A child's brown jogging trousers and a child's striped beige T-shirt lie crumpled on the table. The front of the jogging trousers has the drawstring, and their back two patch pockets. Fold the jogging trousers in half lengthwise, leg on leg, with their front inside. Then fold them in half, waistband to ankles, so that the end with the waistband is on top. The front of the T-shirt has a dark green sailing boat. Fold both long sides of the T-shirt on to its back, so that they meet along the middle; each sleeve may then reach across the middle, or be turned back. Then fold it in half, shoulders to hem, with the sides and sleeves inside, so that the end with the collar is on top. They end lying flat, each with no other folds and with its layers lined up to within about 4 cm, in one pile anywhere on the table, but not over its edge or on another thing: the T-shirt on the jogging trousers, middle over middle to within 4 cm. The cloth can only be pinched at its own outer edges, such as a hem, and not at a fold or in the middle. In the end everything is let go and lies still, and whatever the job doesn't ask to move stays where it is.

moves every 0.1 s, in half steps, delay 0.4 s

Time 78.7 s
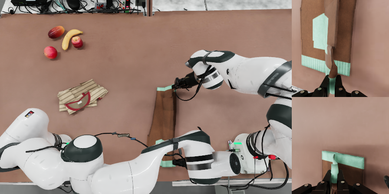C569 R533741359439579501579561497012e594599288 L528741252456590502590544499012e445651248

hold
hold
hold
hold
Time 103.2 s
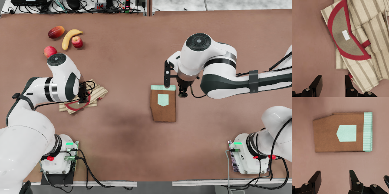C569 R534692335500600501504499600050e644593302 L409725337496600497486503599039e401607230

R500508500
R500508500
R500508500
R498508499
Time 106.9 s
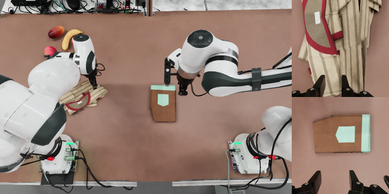C569 R534692335500600501505499600050e645593302 L411744362487597479457513589029e416602282

L508510500
L508510500
L508510500
L506508502
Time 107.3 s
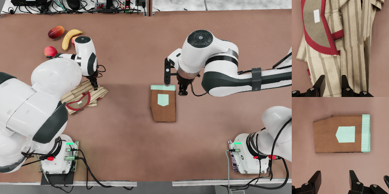C569 R534692335500600501505499600050e645593302 L411745361487597479457513589029e417603283

L499508502
L495506505
L493504504
L495502505
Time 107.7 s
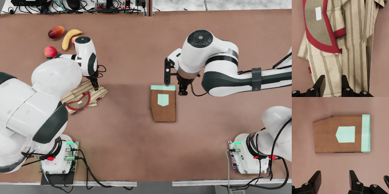C569 R534692335500600501505499600050e645593302 L413746361489597479456514589029e417603283

hold
hold
hold
L503498497
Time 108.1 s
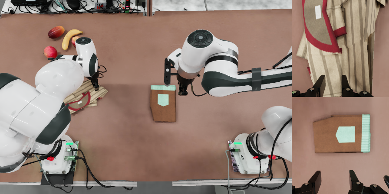C569 R534692335500600501504499600050e645593302 L412747361488597480455513588029e418604283

L503498497
L503498497
L503498497
L503498497
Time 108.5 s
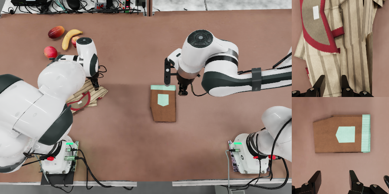C569 R534692335500600501504499600050e645593302 L412747362487597480455512589029e419605283

L503498497
L503498497
L503498497
L501498496
L501498496
L503498497
L503498497
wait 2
L502500499
L502502499
L501504498
L501506498
L501508498
L500512500
L498514499
L498514499
L498514501
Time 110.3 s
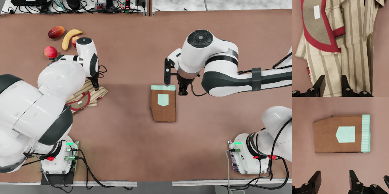C569 R534692335500600501504499600050e645593302 L412747362487597480455513589029e419605283

L499514502
L499514504
L499516504
L497516505
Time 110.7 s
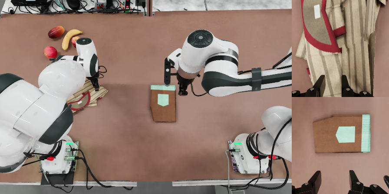C569 R534692335500600501504499600050e645593302 L412748361488597479455514588029e420605283

L496516507
L496516509
L496518509
L494518509
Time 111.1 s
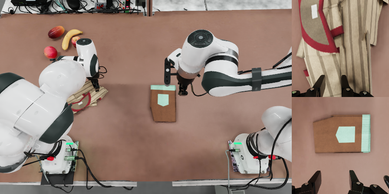C569 R534692335500600501504499600050e645593302 L413749360489597478455515588029e420605284

L493518511505500503500
L491518512505500503500
L491520512505502503500
L491520512505502505500
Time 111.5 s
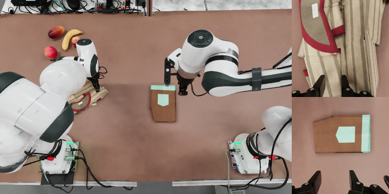C569 R534691335500600501504499600050e645593302 L413750360490597477455516588029e420606285

L491520512505502505500
L491520512507502506500
L490520514507502506500
L488520513507502506500
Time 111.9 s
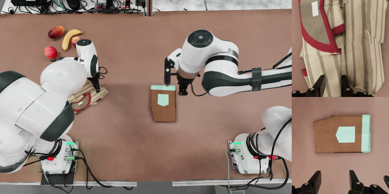C569 R534691335500600501504499600050e645593302 L414751360490597477455516588029e420606285

L486522513506502508500
L486522513506502508500
L484522512506502508500
L484524514506502508500
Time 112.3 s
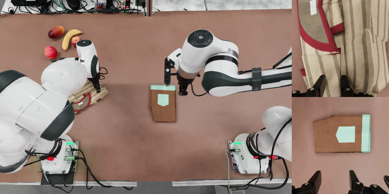C569 R534692335500600501504499600050e645593302 L414751360491597477455516588029e420606286

L484524514506502508500
L484524514506502508500
L482526514506502508500
L482526514506502510500
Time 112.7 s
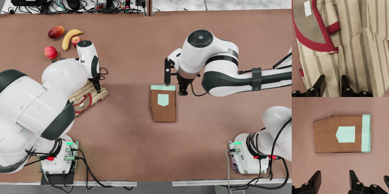C569 R534692335500600501504499600050e645593302 L414752360491597477455517588029e420606286

L482528512506502510500
L500500500500500500500
hold
hold
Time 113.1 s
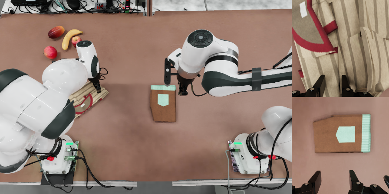C569 R534692335500600501504499600050e645593302 L415753360492597477455517588029e420606287

hold
L489498503502500507500
L480494507505502514500
L480494507505502514500
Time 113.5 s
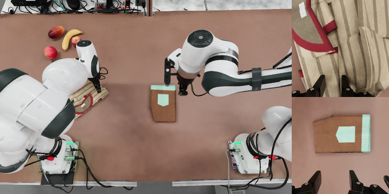C569 R534692335500600501504499600050e645593302 L415753360493597477455518588029e420606287

L482496506505502514500
L481500503505502514470
L479502501503502513470
L477502502503500513470
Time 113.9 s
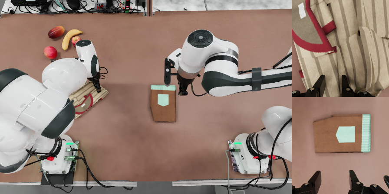C569 R534692335500600501504499600050e645593302 L415752361493597478455517588029e420606287

L477502502503500513485
L477502502503500513488
L484502500501500511488
L488502499502500507488
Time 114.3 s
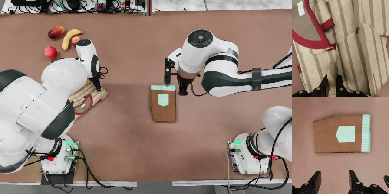C569 R534692335500600501504499600050e645593302 L415751361493597478456516588012e420606286

L494502500
L496502499
hold
hold
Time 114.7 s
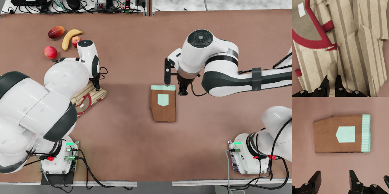C569 R534692335500600501504499600050e645593302 L413752361488597479455513588012e422607285

hold
hold
hold
hold
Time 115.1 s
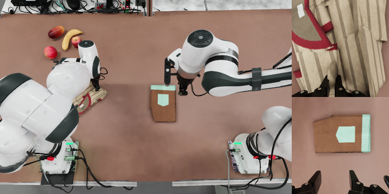C569 R534692335500600501504499600050e645593302 L412752361487597480455512588012e423608284

hold
hold
L504500501
L504500499
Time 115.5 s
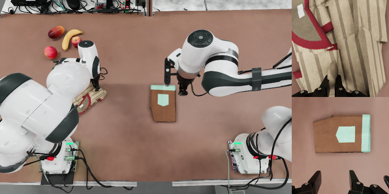C569 R534692335500600501504499600050e645593302 L412752361486597479454512588012e423608284

L504500499
L504500499
L504500499
L504500499
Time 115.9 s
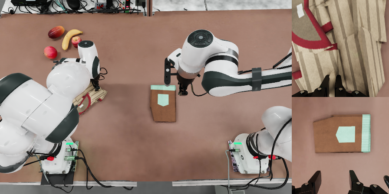C569 R534692335500600501504499600050e645593302 L412752361486597480454512588012e423608284

L504500499
L504500499
L504500499
L504498499
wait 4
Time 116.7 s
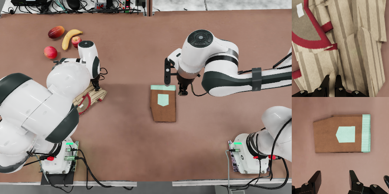C569 R534692335500600501504499600050e645593302 L412752361486597480455512588012e422608284

hold
hold
hold
hold
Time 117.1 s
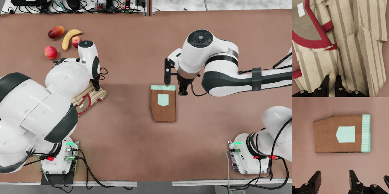C569 R534692335500600501504499600050e645593302 L412752361487597480454513588012e422607285

hold
hold
hold
hold
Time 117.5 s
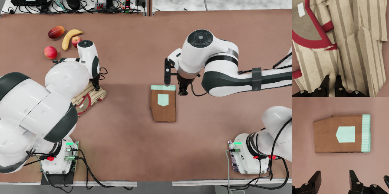C569 R534692335500600501504499600050e645593302 L412752361488597480454513588012e422607285

hold
L498494499
L498488499
L498474499
L498460499
L501436496
L505418489
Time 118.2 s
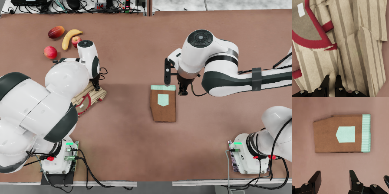C569 R534692335500600501504499600050e645593302 L412752361488597480454513588012e421607285

L508396484496500499490
L511382482
L513372483497506497490
L515364483497510497490
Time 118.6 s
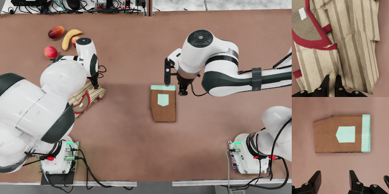C569 R534692335500600501504499600050e645593302 L411745363487597481456511589012e419604282

L520354487499522496490
L525344490500532494490
L528332495502546492490
L528322497502554492490
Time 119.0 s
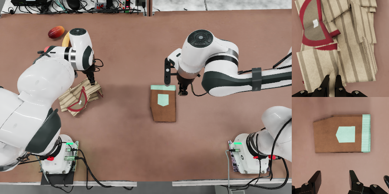C569 R534692335500600501504499600050e645593302 L411728362488597480459513590012e412599274

L530318497504562493490
L530318495506568493490
L533314492508574492490
L535310486509576490490
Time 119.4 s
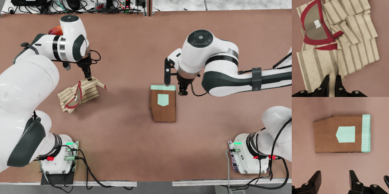C569 R534692335500600501504499600050e645593302 L414709361492598480479518596012e405596265

L537306485509578490490
L536302482509580490490e464496456
L538302481509582490490e459492469
L539302479509582490490
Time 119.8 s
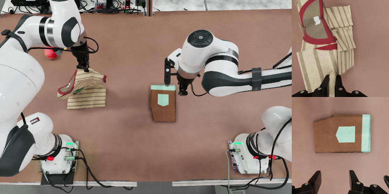C569 R534692335500600501504499600050e645593302 L418687363493598483515518597012e401595260

L542312480507580489490
L544320481504576491490
L555330481504578491490
L562334483503578490490
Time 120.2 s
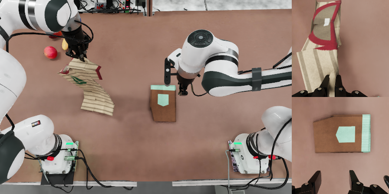C569 R534692335500600501504499600050e645593302 L422662362494599489554512583012e396594256

L575342480503580490490
L584346478500578492490
L593358477502576492490
L599370476502574494490
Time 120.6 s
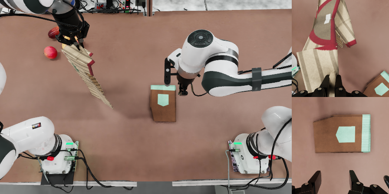C569 R534692335500600501504499600050e645593302 L428640362496600495582506556012e391592258

R502492509501500504500 L606382474502570494490
R502486515501500511500 L609390470502568494490
R507464537503500528500 L603398471502562494490
R514444559505502545500 L592406472502556494490
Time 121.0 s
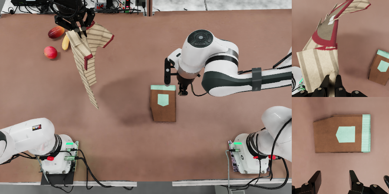C569 R534692335500600501504499600050e645593302 L440623361498600498598502522012e387590267

R522418584506502566500 L575416472500546492490
R529400594504500580500 L561428472498538491490
R533386595504500590500 L542440474498526493490
R534382592504500594500 L530450471497518495490
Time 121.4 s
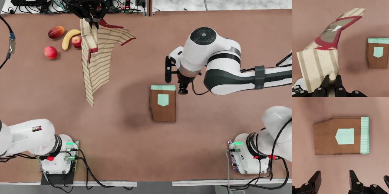C569 R533688339493600502505499600050e652596303 L455612360498600501600502491012e385589281

R529394578506500586500 L521458468499508496490
R524406566507500576500 L510462468
R514432541506498557500e591606515 L502464468
R506450526506498539500e559578513 L496466466
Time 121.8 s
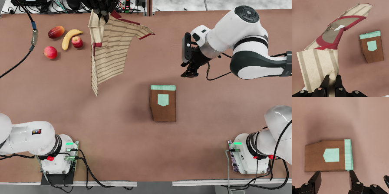C569 R537673356455589504508499600050e674607306 L462607361501600501597499474012e385591294

R499470510507500522500 L497466464
R493482502505500512500 L496468466
R490490497507500506500 L497472470
R490496499505500503500 L497480481
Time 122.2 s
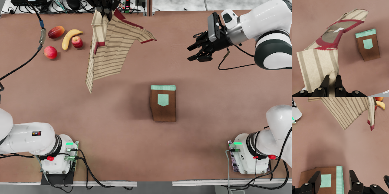C569 R541662366429570505508501600050e691622307 L464606361503600499596497472012e385593298

R490496499505500503500 L496490491
R491496502506502502500 L496498499
R494498500 L495502503
L498504501
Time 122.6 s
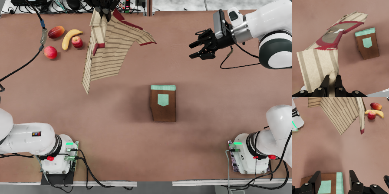C569 R541660366426567504508502600050e694626308 L464602357503600500596497472012e386593298

L498504501
L498504501
R501502504 L498504501
R503502505 L498504501
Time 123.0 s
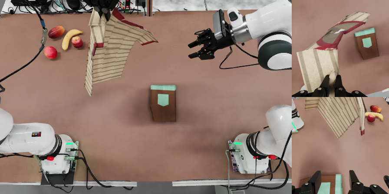C569 R540660366425566506507500600050e694626308 L464602357503600501596497473012e386593298

R503502505 L498504501
R503502505
R501502504
R501502504
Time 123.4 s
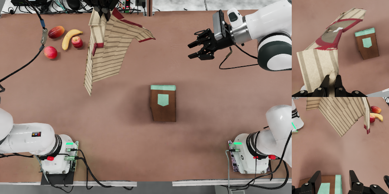C569 R540660366425565506507499600050e694626308 L464602356503600500596497473012e386593298

R501502504
R501500504
R503500503
R503498503
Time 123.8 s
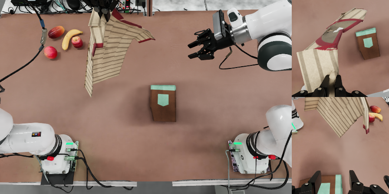C569 R540660366425566506508500600050e694626308 L463602356502600501596499473012e386592297

R503498503
R503498503
hold
hold
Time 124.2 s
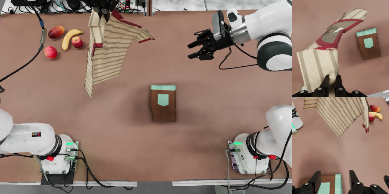C569 R540660366425566506508500600050e694626308 L463602356501600501596499473012e386592297

hold
hold
hold
hold
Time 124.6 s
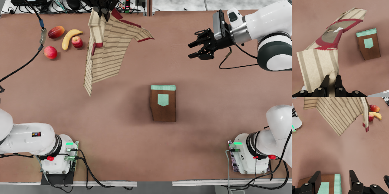C569 R540660366425566507509499600050e694625308 L463602357502600501596499473012e386592297

hold
hold
hold
hold
